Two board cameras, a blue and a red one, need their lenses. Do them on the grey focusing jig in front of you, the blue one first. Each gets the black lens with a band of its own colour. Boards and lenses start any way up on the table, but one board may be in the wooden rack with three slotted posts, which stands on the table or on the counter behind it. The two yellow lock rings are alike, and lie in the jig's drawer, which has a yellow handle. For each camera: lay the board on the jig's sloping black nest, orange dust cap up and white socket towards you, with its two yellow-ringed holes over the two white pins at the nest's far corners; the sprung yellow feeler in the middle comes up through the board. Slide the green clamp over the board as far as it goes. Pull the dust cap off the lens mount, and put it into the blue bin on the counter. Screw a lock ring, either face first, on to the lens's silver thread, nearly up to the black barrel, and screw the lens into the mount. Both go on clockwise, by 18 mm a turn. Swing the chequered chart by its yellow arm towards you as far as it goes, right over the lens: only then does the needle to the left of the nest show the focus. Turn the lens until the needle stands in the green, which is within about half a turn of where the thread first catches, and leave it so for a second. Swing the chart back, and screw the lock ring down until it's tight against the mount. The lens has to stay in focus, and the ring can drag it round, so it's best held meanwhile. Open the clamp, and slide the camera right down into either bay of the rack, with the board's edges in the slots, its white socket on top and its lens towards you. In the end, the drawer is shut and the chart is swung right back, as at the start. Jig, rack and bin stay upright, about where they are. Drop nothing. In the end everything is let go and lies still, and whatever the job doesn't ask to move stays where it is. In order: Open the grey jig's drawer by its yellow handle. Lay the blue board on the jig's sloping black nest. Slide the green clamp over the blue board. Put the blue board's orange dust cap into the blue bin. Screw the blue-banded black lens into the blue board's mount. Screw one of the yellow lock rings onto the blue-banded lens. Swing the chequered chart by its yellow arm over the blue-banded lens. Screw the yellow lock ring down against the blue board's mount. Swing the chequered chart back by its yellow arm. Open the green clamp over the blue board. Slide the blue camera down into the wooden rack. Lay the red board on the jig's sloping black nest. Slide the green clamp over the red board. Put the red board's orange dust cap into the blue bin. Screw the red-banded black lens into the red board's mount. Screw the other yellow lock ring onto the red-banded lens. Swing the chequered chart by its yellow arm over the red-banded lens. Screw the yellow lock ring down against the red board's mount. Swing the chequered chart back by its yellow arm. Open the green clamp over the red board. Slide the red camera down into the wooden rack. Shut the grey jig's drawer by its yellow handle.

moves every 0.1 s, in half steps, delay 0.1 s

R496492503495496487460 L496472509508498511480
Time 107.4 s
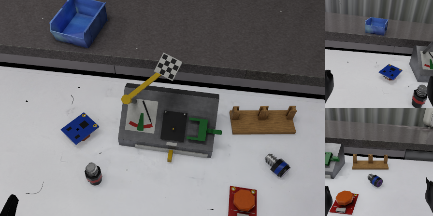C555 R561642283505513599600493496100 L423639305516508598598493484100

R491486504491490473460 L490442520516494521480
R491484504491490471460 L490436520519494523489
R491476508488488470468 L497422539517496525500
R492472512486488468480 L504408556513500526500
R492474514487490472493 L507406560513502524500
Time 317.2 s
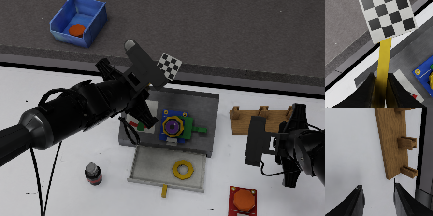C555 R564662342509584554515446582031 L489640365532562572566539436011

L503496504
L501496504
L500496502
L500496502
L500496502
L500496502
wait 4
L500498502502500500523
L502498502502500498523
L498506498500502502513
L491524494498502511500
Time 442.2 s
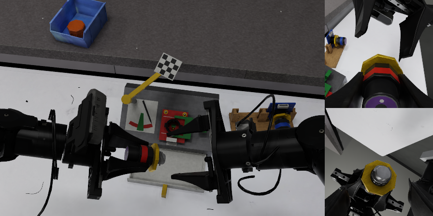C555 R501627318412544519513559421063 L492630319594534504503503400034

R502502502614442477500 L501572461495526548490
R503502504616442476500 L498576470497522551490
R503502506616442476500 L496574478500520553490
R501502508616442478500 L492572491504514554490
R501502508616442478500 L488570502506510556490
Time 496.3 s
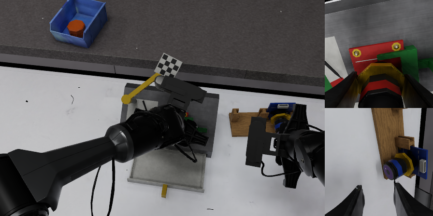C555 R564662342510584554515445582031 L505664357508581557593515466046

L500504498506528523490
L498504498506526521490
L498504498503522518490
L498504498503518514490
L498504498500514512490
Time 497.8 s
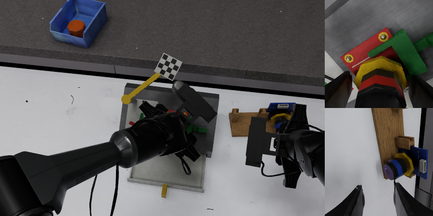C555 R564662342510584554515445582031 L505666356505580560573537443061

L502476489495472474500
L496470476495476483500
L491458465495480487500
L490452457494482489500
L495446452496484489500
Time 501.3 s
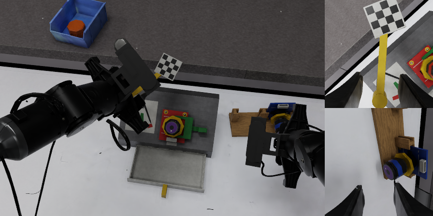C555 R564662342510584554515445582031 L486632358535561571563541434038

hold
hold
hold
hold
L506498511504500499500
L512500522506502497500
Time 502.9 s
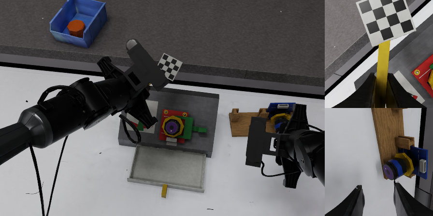C555 R564662342510584554515445582031 L490640366534562571564540434010

L500494498
L500494498
L504500491499510506500
L511504484498522511500
L512508479500534520500
L512510477501538524500
L512510475503540528500
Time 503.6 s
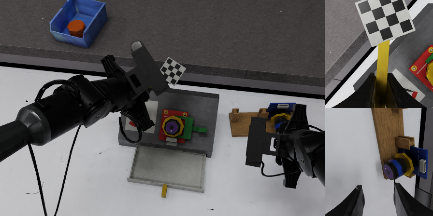C555 R564662342510584554515445582031 L491640364539564567551545427010

L509510474504540530500
L507512474504542532500
L505512473504542532500
L503512473504542532500
L501512473502542532500
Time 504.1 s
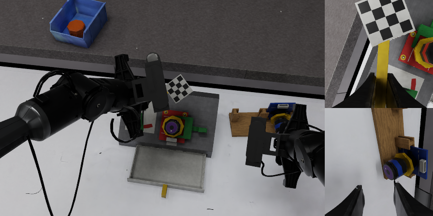C555 R564662342510584554515445582031 L493643361543569558519556419010

L499512474502542532500
L497514474502542532500
L495512474502542530500
L495512474502542530500
L496508478500530520500
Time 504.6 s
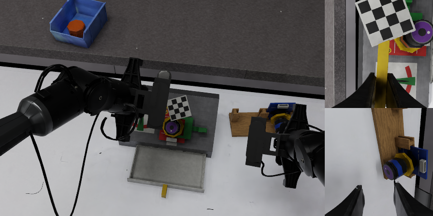C555 R564662342510584554515445582031 L493645357543577548483559421010

L494508479500530520500
L494508479500532522500
L494508481500532522500
L495506483499528518500
L497504484499524516500
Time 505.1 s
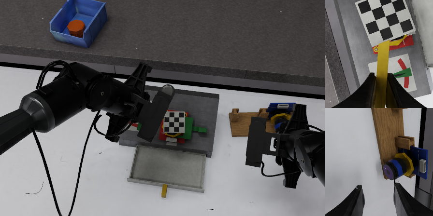C555 R564662342510584554515445582031 L492647355540582541458557429010

L497504486501522514500
L500502488500516508500
L500500492499510504500
L500500492499506504500
L500500492498506502500
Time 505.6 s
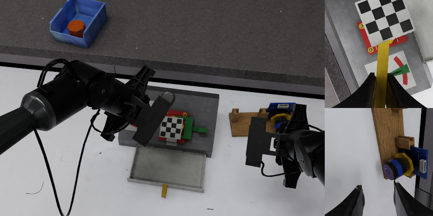C555 R564662342510584554515445582031 L492648354539584539449555433010

L500500492498506502500
L499500494498506502500
L501500494498506502500
L499500494498506502500
L499500494
L499500494
L499500494
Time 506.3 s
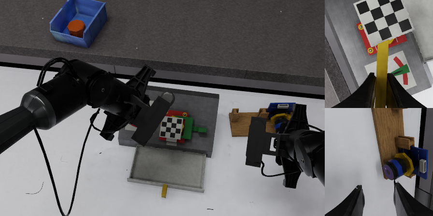C555 R564662342510584554515445582031 L492648354539584538448554434011

L499500496
L499500496
L499500496
L499500496
L499500496
L499500496
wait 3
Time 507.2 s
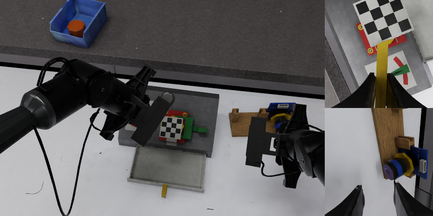C555 R564662342510584554515445582031 L492648354540584538447554434011

hold
hold
hold
hold
hold
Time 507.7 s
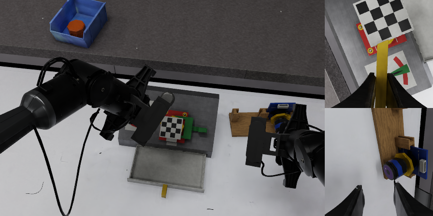C555 R564662342510584554515445582031 L492648354540584538447554434011

hold
hold
L503496504498486490500
L506490509496472480500
L509488515494460471500
L512482522495452462500
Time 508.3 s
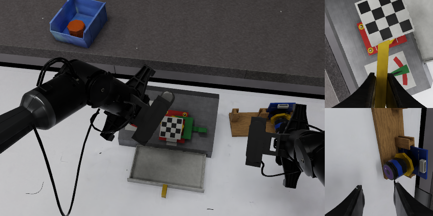C555 R564662342510584554515445582031 L492647354540583538451555432010

L513480526494446458500
L513478528494444456500
L509476529495442454500
L508476531495442454500
L506476529496444456500
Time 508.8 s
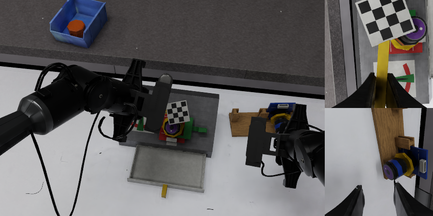C555 R564662342510584554515445582031 L493645357542578547478559422010

L502476530496448458500
L499476529498450458500
L497476529500450457500
L495478529500452459500
L493478530498452460500
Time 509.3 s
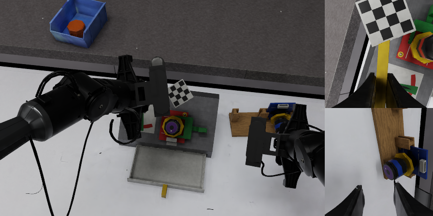C555 R564662342510584554515445582031 L493643361541570559518557420010

L493478528498454460500
L493480526496454458500
L494482522497460462500
L493484518498466466500
L494488513496468466500
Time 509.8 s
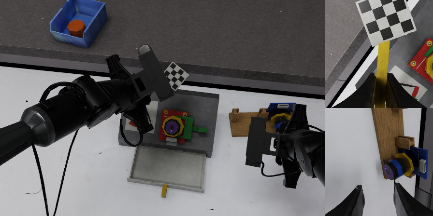C555 R564662342510584554515445582031 L492641364535565567546550427011

L496490511495468464500
L498490509496476470500
L499494506498486478500
L501494504499494486500
L501494504500494488500
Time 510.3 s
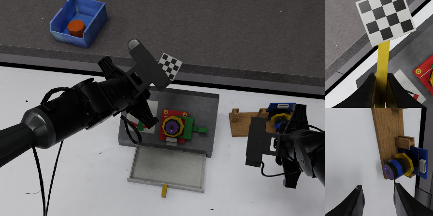C555 R564662342510584554515445582031 L490640366532562572564542435010

L501496504500496488500
L501494504500496488500
L501496504500496488500
L503496504500496488500
L503494504500496488500
L501494504500496488500
L501494504500496488500
L501494504500496488500
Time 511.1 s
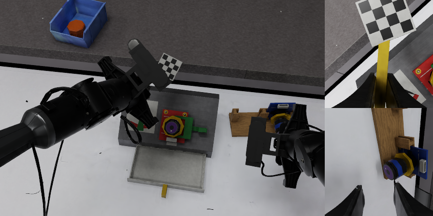C555 R564662342510584554515445582031 L490640366532562572564542435010

L501494504500494488500
L501494504500494488524
L501496504500494488524
L505496505502496487514
L507502507502500491500
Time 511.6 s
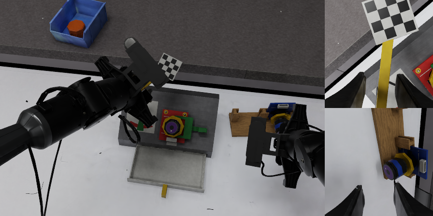C555 R564662342510584554515445582031 L489638365531562572566540436032

L509502506503502495500
L509500506
L505502505
R480492502496498499500 L503504504
R460484503493498497500 L500506502
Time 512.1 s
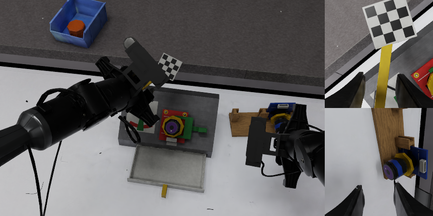C555 R564662342510584554515445582031 L490638365534560573567538437033

R439470511493498497500 L500506502
R428462520 L500504502
R434466518
R432472519500500498500 L494500489498500500500
R428476520 L488498478496498501500
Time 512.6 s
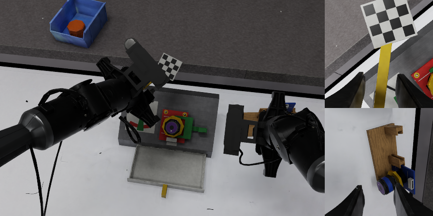C555 R552656345509585552514447584031 L490639366533560572567539437033

R434480518504500497500 L487498474494498503500
R430494517 L478486472494496501500
R428508518506502497500 L470476471496494501500
R430514517 L468476469496494501500
R429520513504502499500 L448474473494488501500
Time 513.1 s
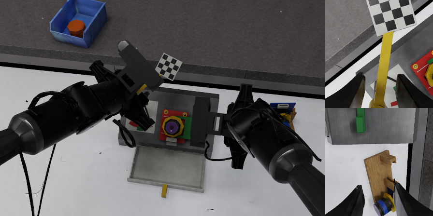C555 R537655348509584554514445583031 L487637362532562572569537437033

R429522509 L430474476492484500500
R446516506 L437482481492484500500
R459516510504500499500 L433480480494484499500
R470516516 L430476475494482499500
R484524525 L436472475495486497500
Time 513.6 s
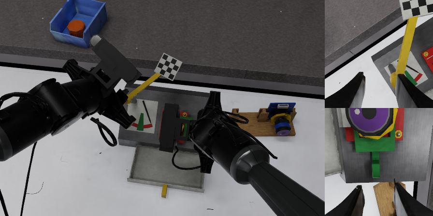C555 R524662349508584554515446583031 L476631358526563573574535443033

R498528533504502499500 L447472479497488496500
R504528530504500497500 L469486486498492498500
R504524524501500496500 L484500489
R507508517 L491510494
R507494513 L493512495
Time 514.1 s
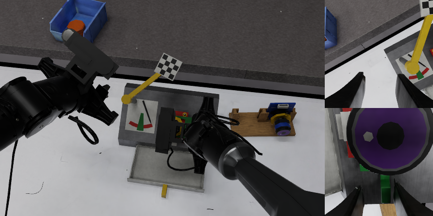C555 R522671353508585553515447583031 L469625356524562575579532448033

R506484511 L495510497
R506480509506500497500 L495508497
R506482509506500497476 L495508497
R508482509506500497476 L498506498
R507486503504502497488 L498504498
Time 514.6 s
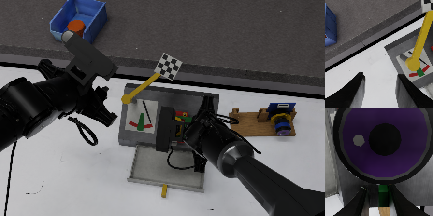C555 R523671355508584554515446583014 L468626356522563574579533448033

R506492497
R506494497
R507494497
R506494497500502498504
R506494497
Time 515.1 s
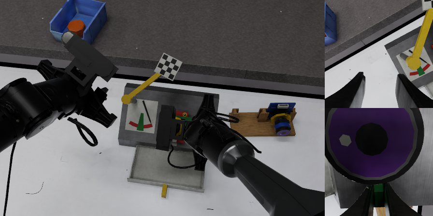C555 R523671355509584554515445582010 L468627355522563574579533448033

R506494497
R504494499
R514498497
R524500498
R531500494
R537500493
R528500495
R524502496
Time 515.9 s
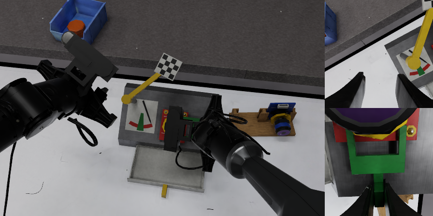C555 R528671354510584554515445582010 L468627355522563574579533448033

R519500494
R521500494
R517500495
R515500495
R517498495
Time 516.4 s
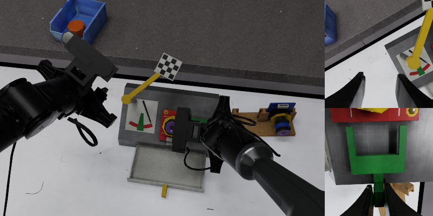C555 R531671354510584554515445582010 L468627355522563574579533448033

R523498494
R523498494
R521498494
R521496494
R521496494
